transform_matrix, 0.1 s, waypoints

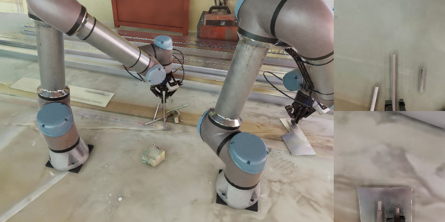R 401 -577 24, 0 0 -100, 25 -97 0, 8. L 395 35 42, 0 0 -100, 26 -97 0, 10. Camera -533 -204 795, 74 18 -65, 23 -97 0
right matrix: 0.968 0.252 -0.003 0.401 0.252 -0.968 -0.004 -0.577 -0.004 0.003 -1.000 0.024; gripper: 0.008
left matrix: 0.967 0.255 -0.004 0.395 0.255 -0.967 0.000 0.035 -0.004 -0.001 -1.000 0.042; gripper: 0.010

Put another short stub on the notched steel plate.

right matrix: 0.967 0.255 -0.006 0.400 0.255 -0.967 0.000 -0.576 -0.006 -0.002 -1.000 0.019; gripper: 0.016
left matrix: 0.966 0.260 -0.003 0.403 0.260 -0.966 -0.003 0.038 -0.004 0.003 -1.000 0.020; gripper: 0.009
